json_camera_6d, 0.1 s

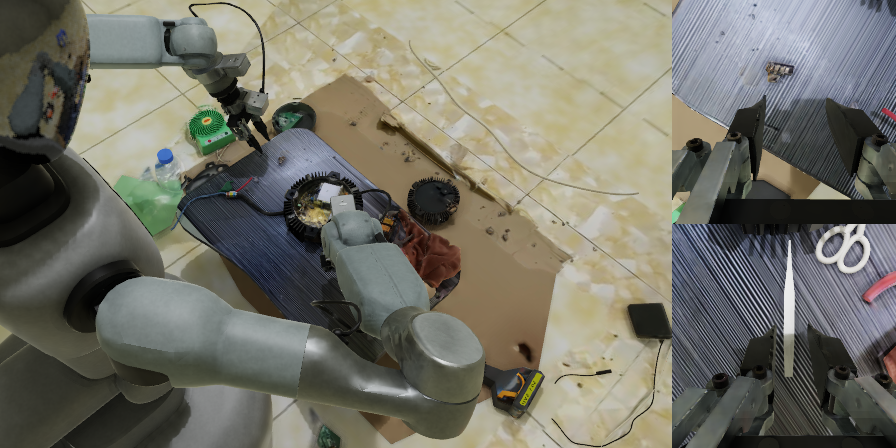R 9 90 1309, -6 22 97, 99 -14 9, 21. L -172 -190 1456, 40 61 69, -32 79 -52, 40. Camera 1187, 0 -55 -84
{"right": {"position": [0.009, 0.090, 1.309], "rotation": [-0.154, -0.965, 0.212, 0.986, -0.137, 0.094], "gripper": 0.021}, "left": {"position": [-0.172, -0.190, 1.456], "rotation": [0.859, 0.017, -0.512, -0.323, 0.794, -0.515], "gripper": 0.040}}

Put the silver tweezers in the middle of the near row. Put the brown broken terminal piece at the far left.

{"right": {"position": [0.010, 0.090, 1.310], "rotation": [-0.157, -0.964, 0.214, 0.986, -0.140, 0.093], "gripper": 0.019}, "left": {"position": [-0.156, -0.188, 1.465], "rotation": [0.853, 0.081, -0.516, -0.381, 0.773, -0.508], "gripper": 0.040}}
